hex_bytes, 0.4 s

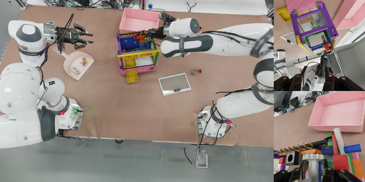R 92 801 659, -52 74 43, 84 52 13, 35. L -258 689 552, 88 43 21, -8 -30 95, 33. Camera 1090, 1 95 32, 100 -1 0

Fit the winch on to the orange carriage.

7FE8047878008008009748A37EA7BA7F188F7AC870
